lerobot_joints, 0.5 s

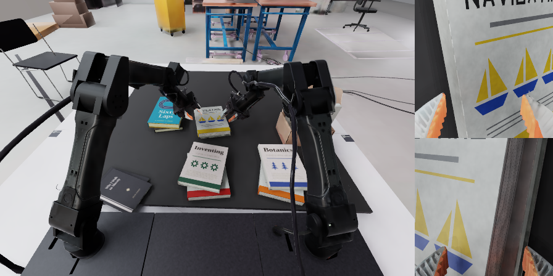R joints 15 141 112 -46 -34 1, 502 -98 47, 13 59 -80, 26 -79 -55, 47. L joints -17 134 107 -38 27 -30, 493 42 74, 21 -54 -81, 3 -83 56, 47. Camera -132 -9 539, 72 0 -70, 0 -100 0
{"right_j1.pos": 14.6, "right_j2.pos": 141.0, "right_j3.pos": 112.4, "right_j4.pos": -46.4, "right_j5.pos": -34.3, "right_j6.pos": 1.0, "right_grip.pos": 52, "left_j1.pos": -16.9, "left_j2.pos": 133.6, "left_j3.pos": 107.4, "left_j4.pos": -37.8, "left_j5.pos": 26.7, "left_j6.pos": -29.9, "left_grip.pos": 52}

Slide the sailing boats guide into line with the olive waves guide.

{"right_j1.pos": 14.8, "right_j2.pos": 140.2, "right_j3.pos": 111.9, "right_j4.pos": -45.6, "right_j5.pos": -34.2, "right_j6.pos": 1.8, "right_grip.pos": 52, "left_j1.pos": -17.0, "left_j2.pos": 135.8, "left_j3.pos": 106.9, "left_j4.pos": -36.8, "left_j5.pos": 27.0, "left_j6.pos": -30.9, "left_grip.pos": 52}
